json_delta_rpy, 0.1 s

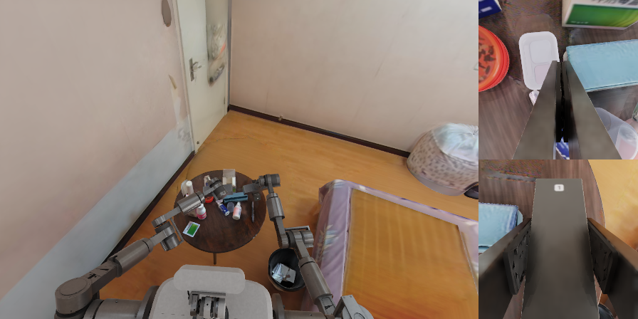R 772 -149 647, 45 5 -89, 28 -96 9, 37. L 725 60 641, 39 -6 -92, 10 -99 11, 0. Camera -114 -56 1858, 69 1 -72, 5 -100 3

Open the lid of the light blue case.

{"right": {"position": {"x": 0.9, "y": 2.8, "z": 0.1}, "rotation": {"roll": 1.1, "pitch": -3.0, "yaw": 0.6}, "grip": 0.28}, "left": {"position": {"x": -1.6, "y": -1.5, "z": -0.1}, "rotation": {"roll": 0.0, "pitch": -3.4, "yaw": 0.2}}}
